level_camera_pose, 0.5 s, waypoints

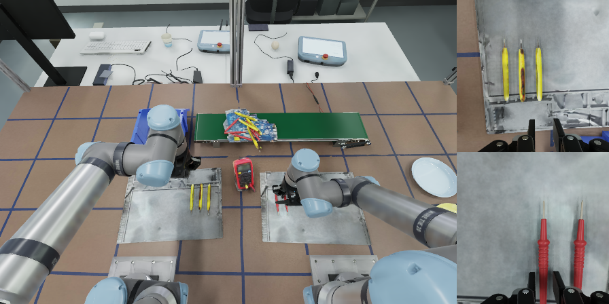R 225 908 309, 0 100 -1, -100 0 -3, 22. L -168 748 347, 0 100 -1, -100 0 -1, 22. Camera 930, -1 87 50, 100 1 0
R556727327500600499400500497022 L458687337500600499400500499022

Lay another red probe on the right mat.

R549692339500600500401500510022
